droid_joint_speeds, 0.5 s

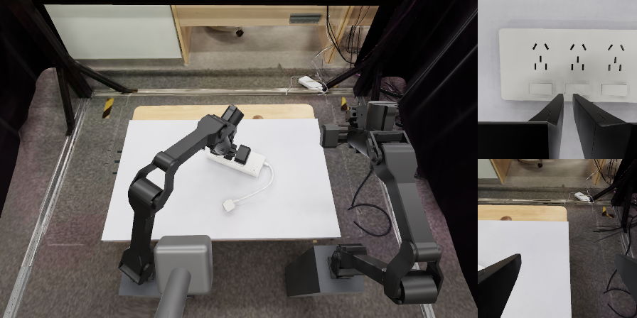R joints 1 70 73 -45 0 0, 349 -305 271, 75 1 -66, 2 -100 1, 86. L joints -35 121 101 -56 -3 -11, 384 55 71, 22 -9 -97, -40 -92 -1, 8. Camera -94 15 908, 48 -1 -88, -1 -100 0

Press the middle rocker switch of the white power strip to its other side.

[0.00, 0.00, 0.00, 0.00, 0.00, 0.00, 0.00, 0.00, -0.18, 0.22, -0.40, 0.00, 0.01, 0.00]
